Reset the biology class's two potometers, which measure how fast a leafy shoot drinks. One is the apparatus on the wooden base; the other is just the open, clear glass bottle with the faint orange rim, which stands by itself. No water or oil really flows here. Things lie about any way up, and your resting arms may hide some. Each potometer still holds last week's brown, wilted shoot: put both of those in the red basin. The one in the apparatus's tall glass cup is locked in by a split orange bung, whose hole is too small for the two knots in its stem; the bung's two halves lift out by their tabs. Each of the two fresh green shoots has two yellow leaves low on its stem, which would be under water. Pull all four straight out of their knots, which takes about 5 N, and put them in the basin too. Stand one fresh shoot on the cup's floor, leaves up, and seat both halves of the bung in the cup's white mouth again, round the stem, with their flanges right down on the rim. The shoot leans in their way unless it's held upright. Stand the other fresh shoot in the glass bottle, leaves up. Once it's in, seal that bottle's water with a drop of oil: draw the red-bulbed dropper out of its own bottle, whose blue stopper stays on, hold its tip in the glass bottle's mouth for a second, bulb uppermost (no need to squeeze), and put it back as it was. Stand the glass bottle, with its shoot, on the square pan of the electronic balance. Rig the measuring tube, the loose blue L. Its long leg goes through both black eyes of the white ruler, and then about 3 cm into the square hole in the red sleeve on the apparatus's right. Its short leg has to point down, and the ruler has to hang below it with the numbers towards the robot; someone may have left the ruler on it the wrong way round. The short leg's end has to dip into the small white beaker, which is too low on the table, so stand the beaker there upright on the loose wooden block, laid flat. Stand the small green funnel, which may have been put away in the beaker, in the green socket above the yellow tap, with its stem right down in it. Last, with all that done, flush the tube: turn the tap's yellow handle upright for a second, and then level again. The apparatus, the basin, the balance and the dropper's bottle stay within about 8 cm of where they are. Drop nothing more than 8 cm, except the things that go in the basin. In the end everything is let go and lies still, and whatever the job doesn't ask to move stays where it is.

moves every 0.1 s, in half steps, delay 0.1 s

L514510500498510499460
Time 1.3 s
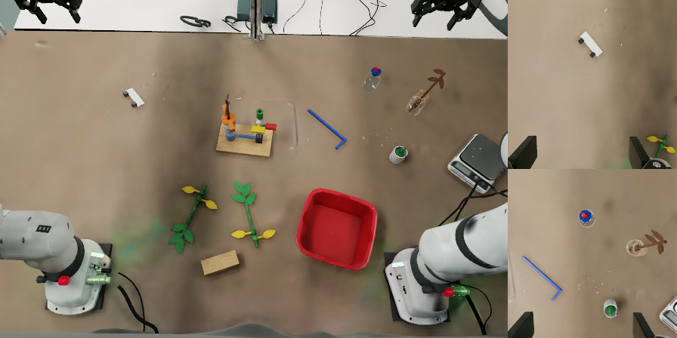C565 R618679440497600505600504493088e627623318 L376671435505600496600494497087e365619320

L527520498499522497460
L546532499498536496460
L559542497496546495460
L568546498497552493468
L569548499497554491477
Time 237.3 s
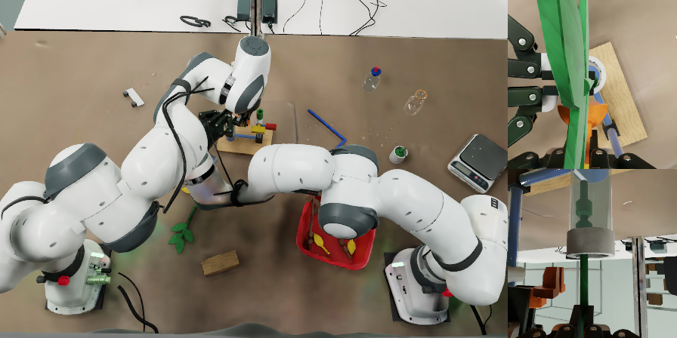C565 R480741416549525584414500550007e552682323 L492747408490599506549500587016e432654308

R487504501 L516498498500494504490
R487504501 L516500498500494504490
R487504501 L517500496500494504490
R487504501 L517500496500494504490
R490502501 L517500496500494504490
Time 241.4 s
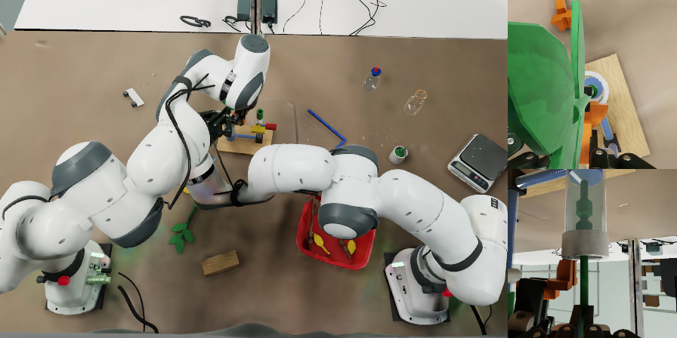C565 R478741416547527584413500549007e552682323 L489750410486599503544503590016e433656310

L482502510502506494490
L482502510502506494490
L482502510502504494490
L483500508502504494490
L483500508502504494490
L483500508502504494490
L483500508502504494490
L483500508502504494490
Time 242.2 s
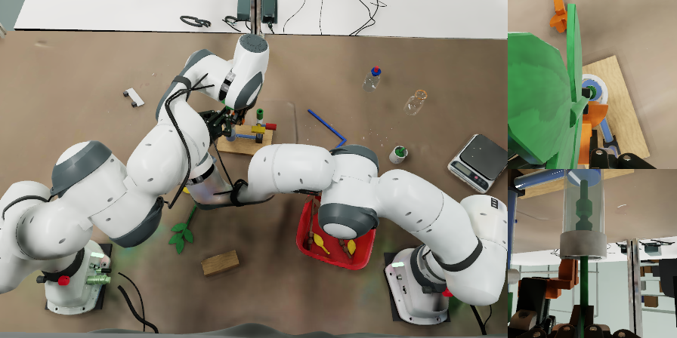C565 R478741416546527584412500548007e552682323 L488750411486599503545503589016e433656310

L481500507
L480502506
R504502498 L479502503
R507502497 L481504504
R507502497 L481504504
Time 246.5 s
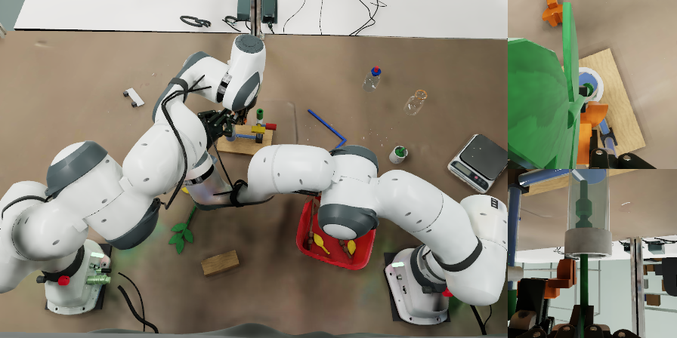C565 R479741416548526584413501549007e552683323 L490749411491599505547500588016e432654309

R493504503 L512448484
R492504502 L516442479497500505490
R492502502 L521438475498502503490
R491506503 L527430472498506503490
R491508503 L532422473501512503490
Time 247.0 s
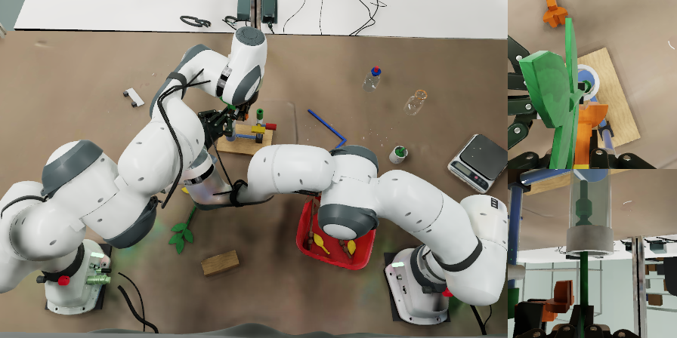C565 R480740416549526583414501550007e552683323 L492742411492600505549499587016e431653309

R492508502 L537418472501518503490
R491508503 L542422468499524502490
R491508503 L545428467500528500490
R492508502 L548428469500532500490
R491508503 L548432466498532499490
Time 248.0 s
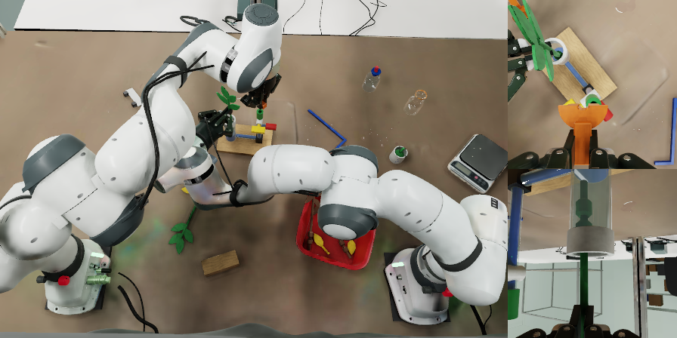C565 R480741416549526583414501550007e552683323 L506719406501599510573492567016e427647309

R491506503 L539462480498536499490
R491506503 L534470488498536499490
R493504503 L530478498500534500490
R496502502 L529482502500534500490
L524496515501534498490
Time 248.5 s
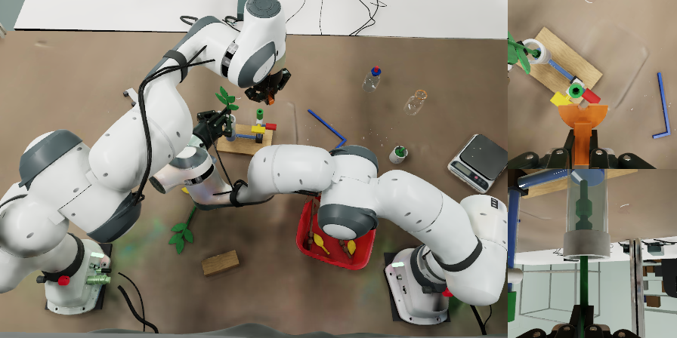C565 R479741416548527584413501549007e552683323 L511714406506599511585489552016e426646310

L517510525502536497490
L512522536502536497490
L510530540503534495490
L505540544503534495490
L502548544502532494490
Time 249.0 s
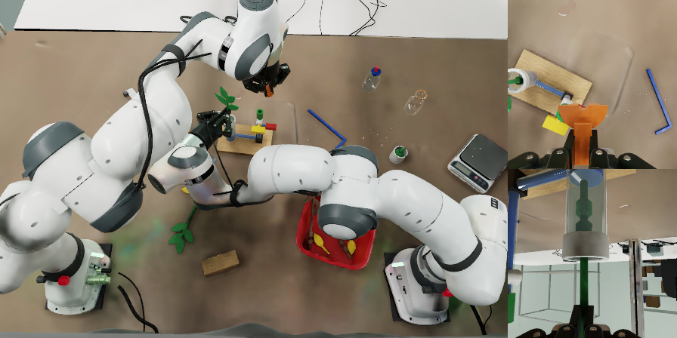C565 R479742416547527584413500549007e552683323 L511715414510599512593487533016e426647315

L506542528500524496490
L505540525500522496490
L509536520502520497490
L508536517502520497490
L510532511502516497490e500506514
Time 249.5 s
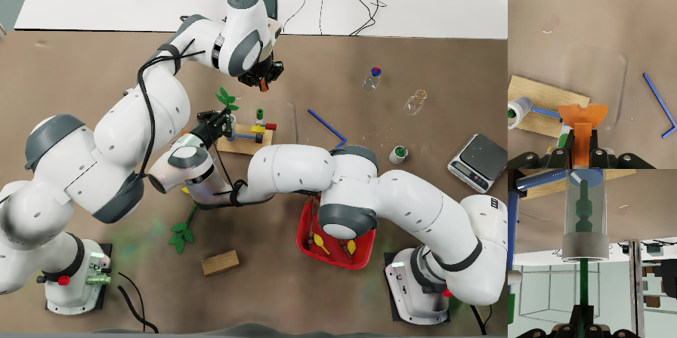C565 R479742416547527584413500549007e552683323 L508722424515598513597483517016e425647319

L511530509500514496490
L511526505499512497490
L511520502499512497490
L510518499499512497490
L510518499499512497490
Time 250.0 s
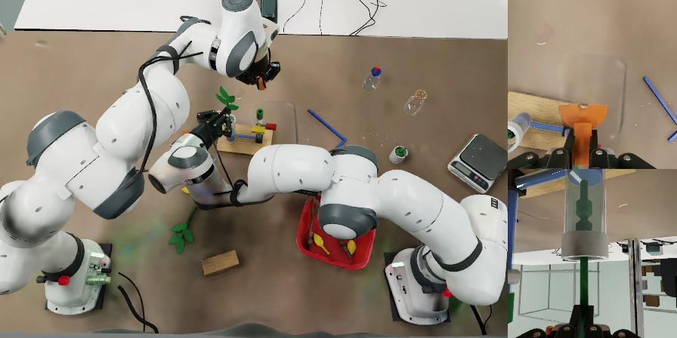C565 R478741416547526584413500549007e552683323 L506725428517598514598482510016e425648321

L511518498498512496490
L512518496498510496490
L514514493498506496490
L515512488497504498490
L517510485495504497490
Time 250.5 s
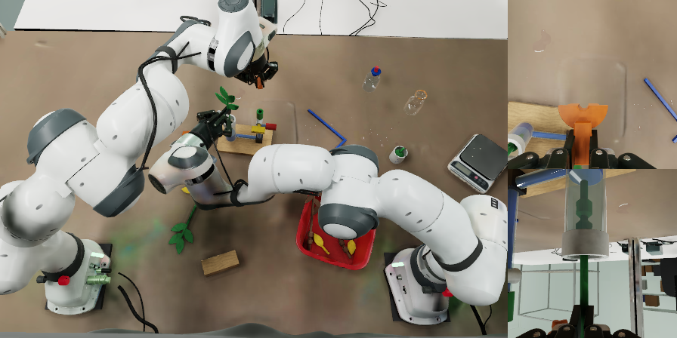C565 R479741416547526584413500549007e552682323 L505727430518597515598482504016e425648323

L517508485495504497490
L517508485
L517508485
L517508485
L517506485
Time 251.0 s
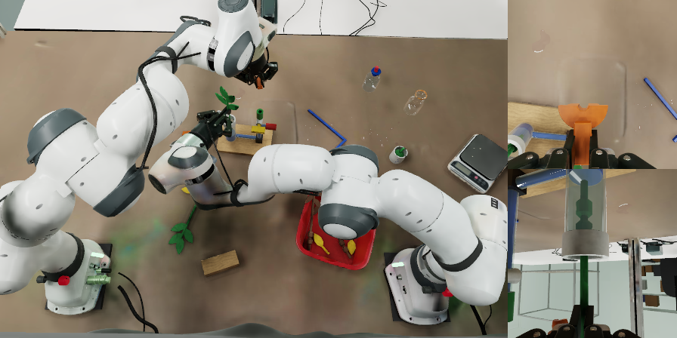C565 R479741416547526584413500549007e552682323 L505727430518597515598481503016e425648323

L515504488
L510500492
L508498495
L507498497
L507498497
L507498497
L507498497
L507498497
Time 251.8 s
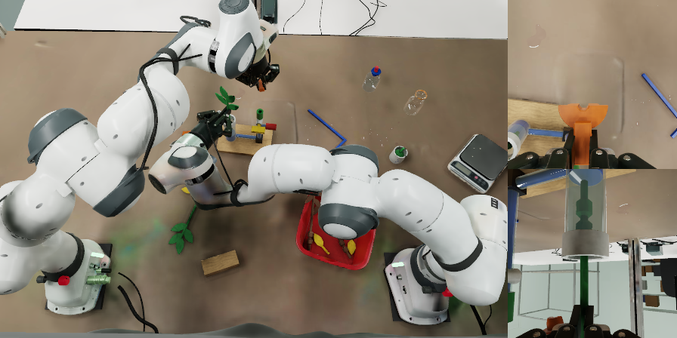C565 R479741416547527584413500549007e552682323 L507729429519597513598480503016e425648323

L504498498
L503498499
hold
L494506510503508499490
L487514520506518499490
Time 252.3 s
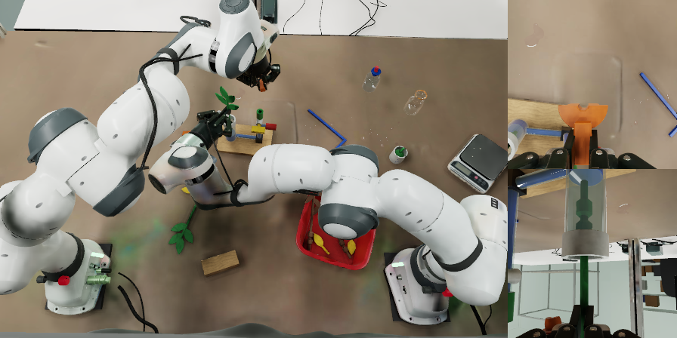C565 R479741416547527584413500549007e552682323 L507728429520597513598480502016e425648323

L480520528509524497490
L476524530509528497490
L473524523510530495490
L475522517509530494490
L475516510509530494490
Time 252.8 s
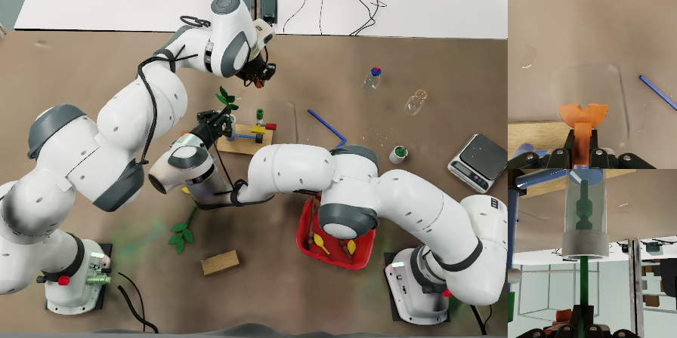C565 R479741416547527584413500549007e552682323 L505731434523596515597479487016e424648325

L475514505509530494490
L475510503510530495490
L474510500510530495490
L471512498510530495490
L469516497510530495490
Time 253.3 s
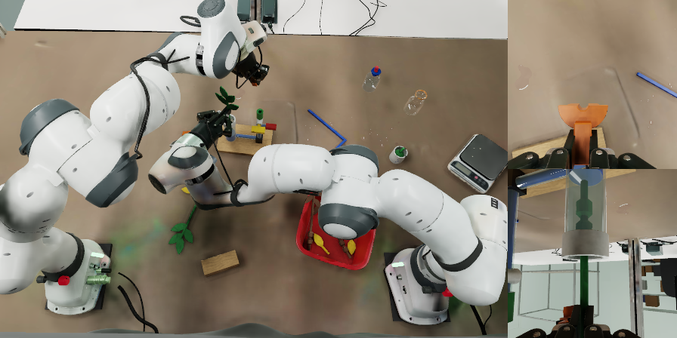C565 R479741416547527584413500549007e552682323 L502733438530594517591477464016e421646327

L465520499509530497490
L462524500509530497490
L460528500512530496490
L458530499512528496490
L452536497512528496490
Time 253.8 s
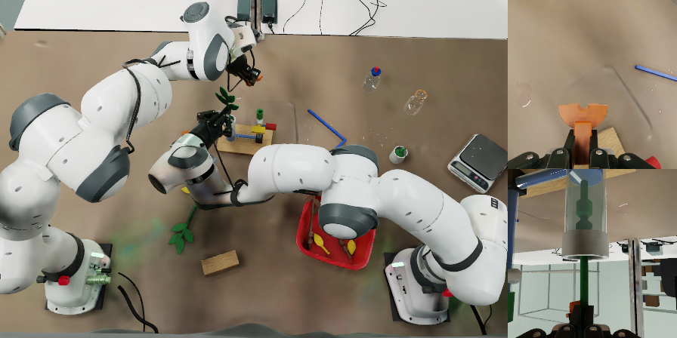C565 R479741416547527584413500549007e552682323 L498736440535592517582478447016e418643328

L449540498512528496490
L444544498512530496490
L442548498512530496490
L437554498514528497490
L433560500514528497490
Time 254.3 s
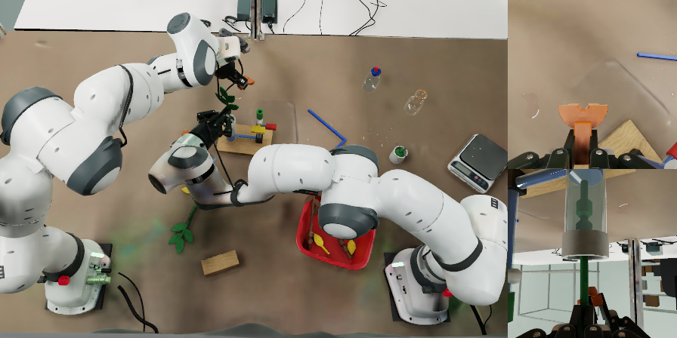C565 R479741416547527584413500549007e552682323 L490743442542589518568482429016e414641331

L430566498514526497490
L429568500514526497490
L426572500516526498490
L425572499514526500490
L423574501514524500490
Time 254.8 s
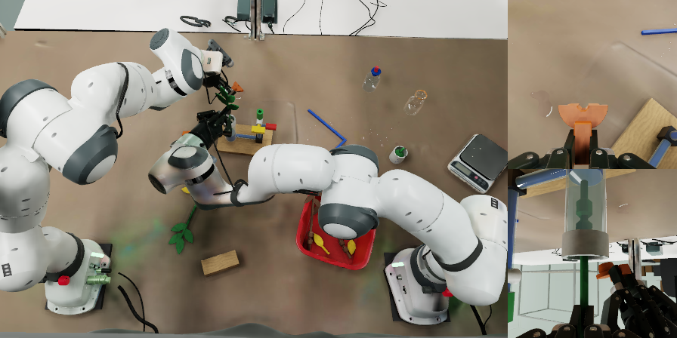C565 R479741416547527584413500549007e552682323 L480755443548586518553488416016e411641336

L425576502514522500490
L426578505514522500490
L426584507514522500490e484518544
L431584508513520501490e488524545
L435584508511518502490
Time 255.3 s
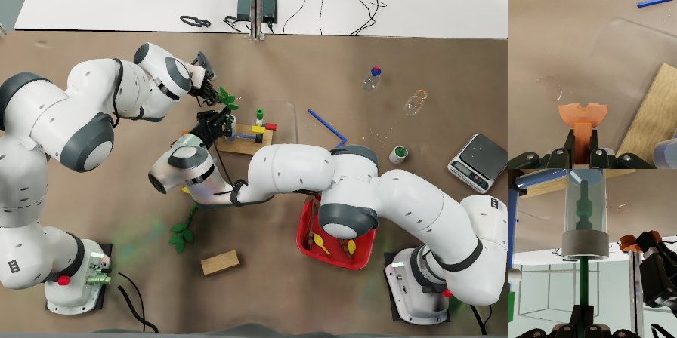C565 R479741416547527584413500549007e552682323 L469766444554582518539495408016e408643342

L442582508508514503490
L452576505508510503490
L464564501503508502490
L474558500
L478552500
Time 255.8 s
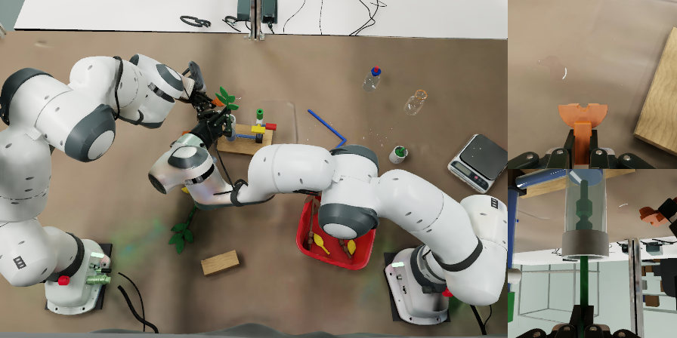C565 R479741416547527584413500549007e552682323 L462776445556581519531501405016e406646348

L482550503
L483544504
L484542506499500502490
L486542507
L486542507
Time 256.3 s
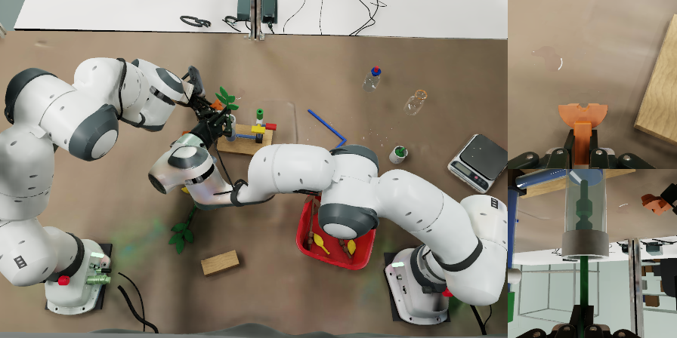C565 R479741416547527584413500549007e552682323 L461780444556581518529501404016e407648349

L486542507
L485542509
L485538509
L485532509
L486528507
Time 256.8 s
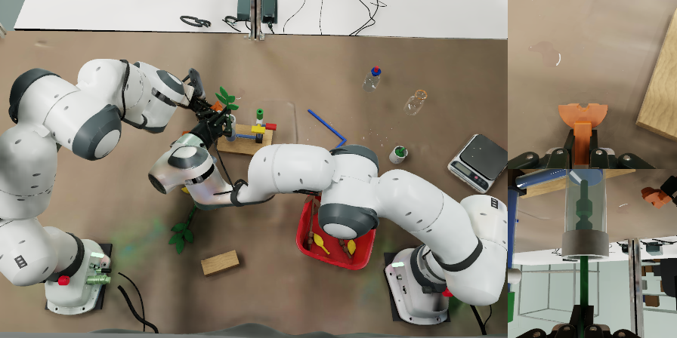C565 R479741416547527584413500549007e552682323 L461783444556581518529501404016e408649350

L487526509
L486526507
L486526507
L486526507
L486526507
L484526506
L484526506
L485528505
L485528505
L485526505
L484526506
L484526506
L484528506
L484530506
L484532506
L484532506
L486532507
L486530507
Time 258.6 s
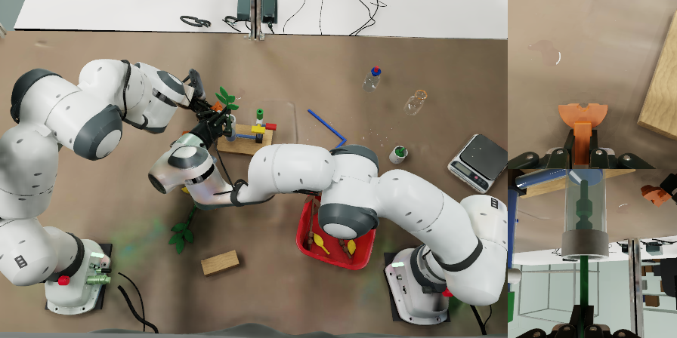C565 R479741416547527584413500549007e552682323 L461784445556581518529501404016e408650351

L486528507
L486526507
L484526506
L487524506
L490518505
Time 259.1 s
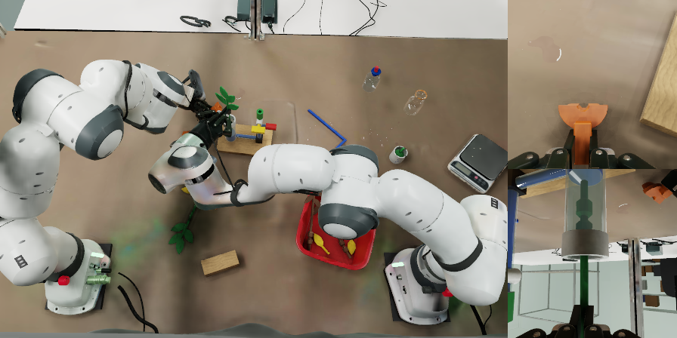C565 R479741416547527584413500549007e552682323 L460785445556581518529501404016e408651351

L492516505
L491514503
L491514503
L491516503
L491516503
L491516503
L491516503
L491514503
L492514502
L492512502
L492512502
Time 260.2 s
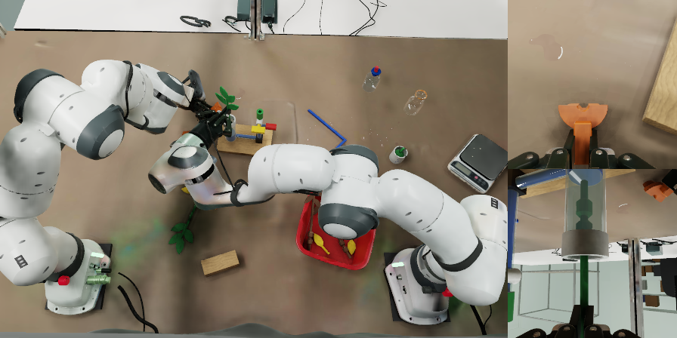C565 R479741416547527584413500549007e552682323 L460786445556581518530501405016e408651352

L492512502
L492512502
L493512500
L493512500
L493512500
L493512500
L493512500
L493512500501500503517
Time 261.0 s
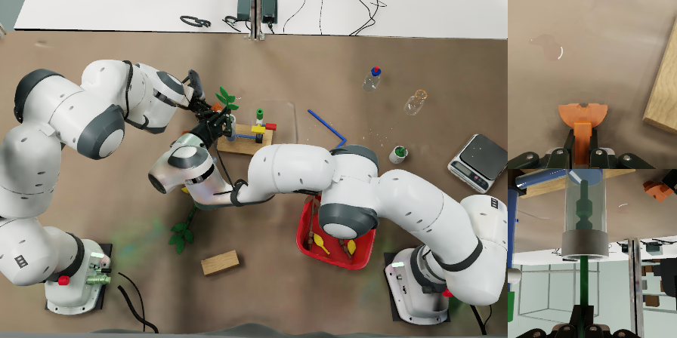C565 R479741416547527584413500549007e552682323 L460786445556581518530500404016e408652352

L493512500501500503517
L493512500501500503517
L497504501501500503510
L502502494
L503502492
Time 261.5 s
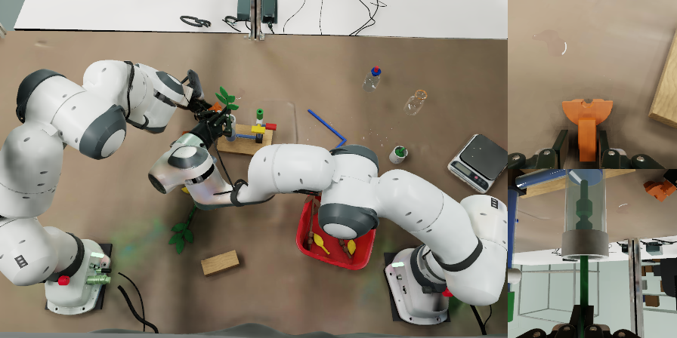C565 R479741416547527584413500549007e552682323 L459787446556581518530501405034e409653352

L503502492
L503502492
L503502492
L503502492
L503502492
L503502492
L502502494
L500502493
L499502494
L499502494
L489490491
L481478488500500500500
L474466485
L463454483499500497500
L458448480502500489500
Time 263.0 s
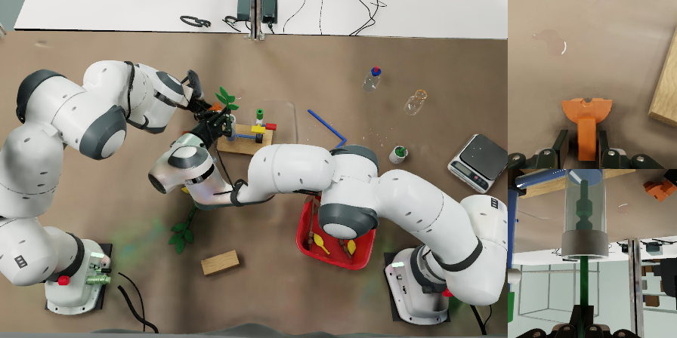C565 R478741416547527584413500549007e552682323 L458787446555581518530501405033e409652352

L459444478506502480500
L463440476507502471500
L463438476507502467500
L465436477509500463500
L470436481508500465500
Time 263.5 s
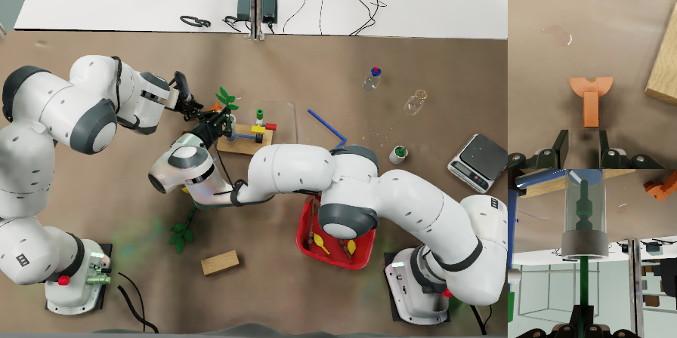C565 R479741416547527584413500549007e552682323 L451785445561577520530502404033e405649352

L476438482509500468500
L485440483507500471500
L488442485507500474500
L490444486506498475500
L489444488508498477500
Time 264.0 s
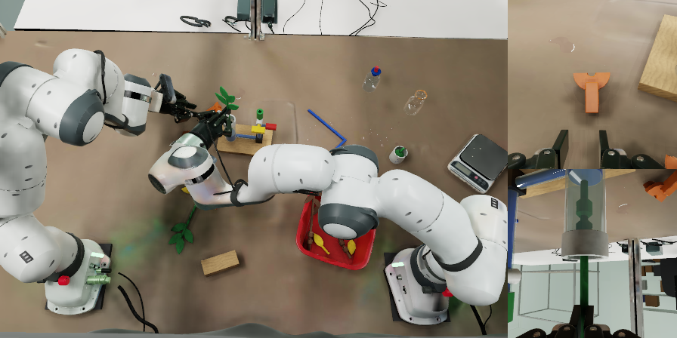C565 R479741416547527584413500549007e552682323 L445782443571567522529500404033e398646354

L489446488508498477500
L492448490506498480500
L495450492505498484500
L500452496506498487500
L503454495505498489500
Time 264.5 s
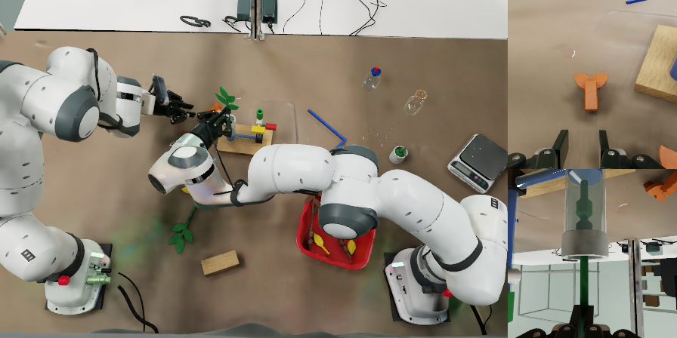C565 R479741416547527584413500549007e552682323 L443781442576561523529500404033e396646355

L503454495505498489500
L503456495504498491500
L503456495504498491500
L502456497504498491500
L502456497504498491500
L502456497504498491500
L503456495504498491500
L502456497504498491500
L500460496503496492500
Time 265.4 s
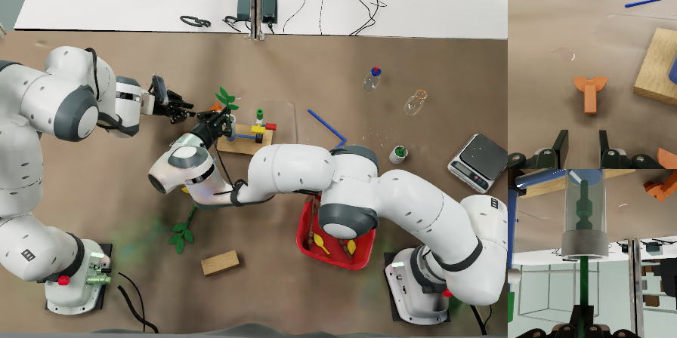C565 R479741416547527584413500549007e552682323 L443780442577559523529500404033e395645355

L502466497503498492500
L502470497503498492500
L502474497502498494500
L502474497502498494500
L502474497502498494500
L501474498502498494500
L501472498502498494500
L503472499502498494500
L503472499502498494500
L503472499502498494500
L503472499502498494500
L503472499502498494500
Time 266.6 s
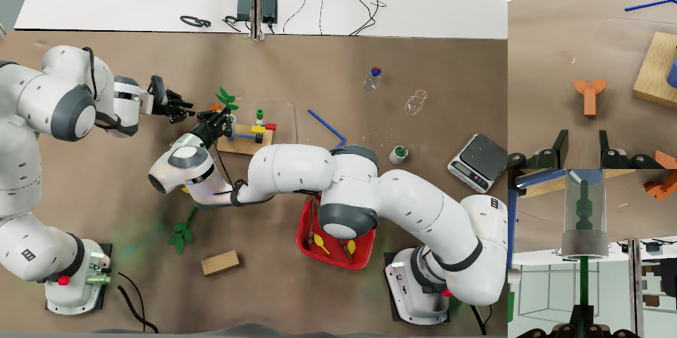C565 R479741416547527584413500549007e552682323 L443778442578559524529500404033e394644355

L501476498502498494500
L499482497
L499492497
L499498497
hold
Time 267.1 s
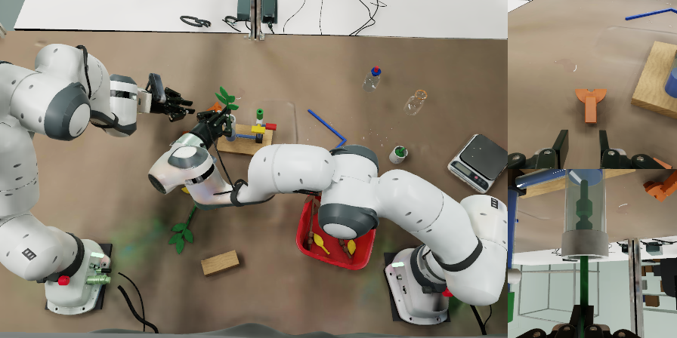C565 R479741416547527584413500549007e552682323 L443775442579557525530500405033e393642354

hold
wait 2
L520516506
L542530513
L553540517
L554552523500498504500
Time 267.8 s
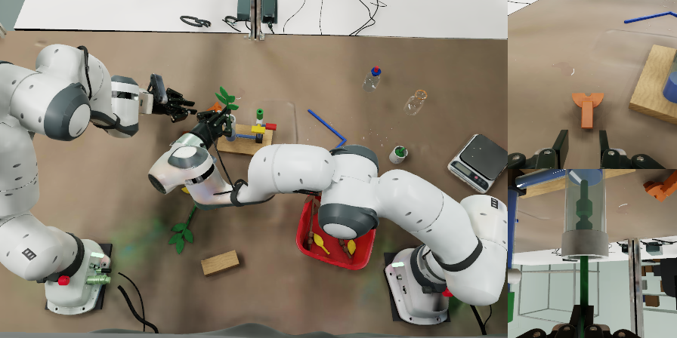C565 R479741416547527584413500549007e552682323 L445775441579555525530500405033e393642354

L548558529498498506500
L543560530500498507500
L534554529499500509500
L528550527501500510500
L523546527501498510500
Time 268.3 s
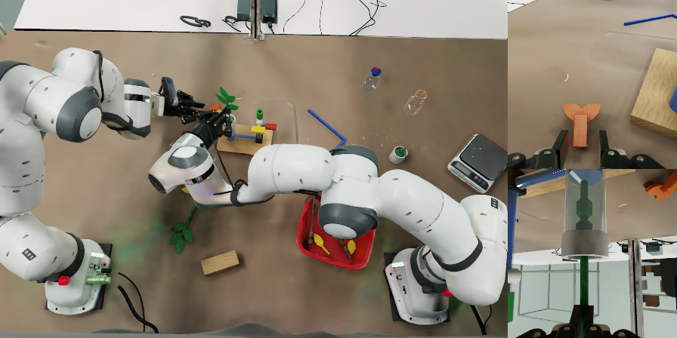C565 R479741416547527584413500549007e552682323 L454780442581554525530499405033e397647357

L523542524499498509500
L518540521499498509500
L517538518499498509500
L516538520499498509500
L517538518499498509500
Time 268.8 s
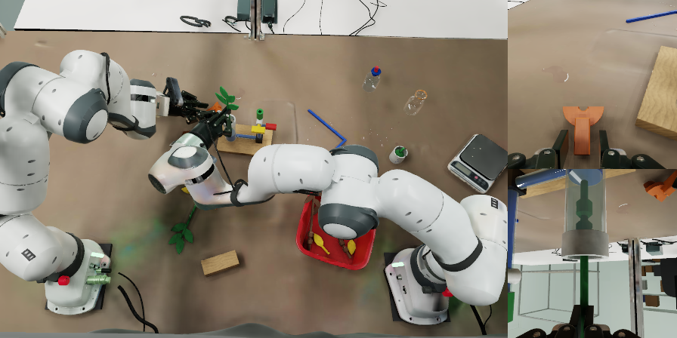C565 R479741416547527584413500549007e552682323 L457782444580554525530499405033e399650358

L517538518500498507500
L514536516500498507500
L510534514499498509500
L507532514499500509500
L506528513499500509500
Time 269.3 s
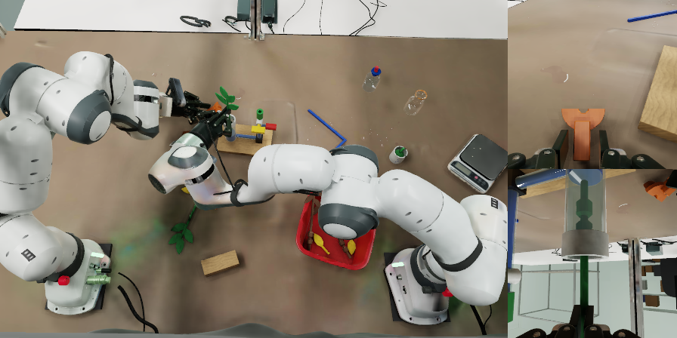C565 R479741416547527584413500549007e552682323 L459783445580554525530499405033e400652359

L506528513499500509500
L505528510499498509500
L503528509499498509500
L503530509499500509500
L503528509497500508500
L503528509497500508500
L505528510497500508500
L505528510497500508500
L503528509497500508500
L503528509497500508500
L503528509497500508500
L503528509497500508500
L503528509497500508500
L505526508498500506500
